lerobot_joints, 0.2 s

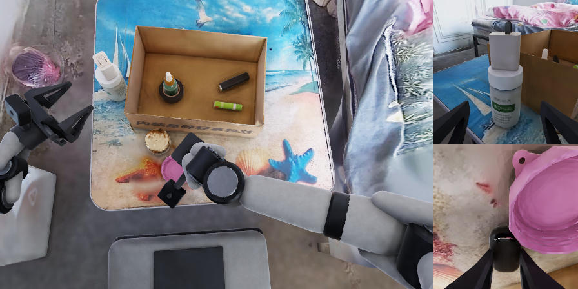R joints -32 35 -76 -106 -61 24 -72, 359 -54 19, 14 -11 -98, 68 73 1, 25. L joints 4 38 -11 -77 34 -30 -51, 494 203 96, 64 -77 -3, -77 -64 -1, 69. Camera 222 -35 737, 24 -7 -97, -7 -100 5
{"right_j1.pos": -32.3, "right_j2.pos": 35.4, "right_j3.pos": -75.6, "right_j4.pos": -105.6, "right_j5.pos": -60.6, "right_j6.pos": 23.5, "right_j7.pos": -72.4, "right_grip.pos": 27, "left_j1.pos": 3.6, "left_j2.pos": 37.5, "left_j3.pos": -11.0, "left_j4.pos": -76.9, "left_j5.pos": 34.3, "left_j6.pos": -30.4, "left_j7.pos": -51.4, "left_grip.pos": 76}

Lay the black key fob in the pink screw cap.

{"right_j1.pos": -34.6, "right_j2.pos": 37.0, "right_j3.pos": -75.2, "right_j4.pos": -109.9, "right_j5.pos": -58.2, "right_j6.pos": 23.4, "right_j7.pos": -74.9, "right_grip.pos": 16, "left_j1.pos": 3.6, "left_j2.pos": 37.5, "left_j3.pos": -11.0, "left_j4.pos": -76.9, "left_j5.pos": 34.3, "left_j6.pos": -30.4, "left_j7.pos": -51.4, "left_grip.pos": 76}
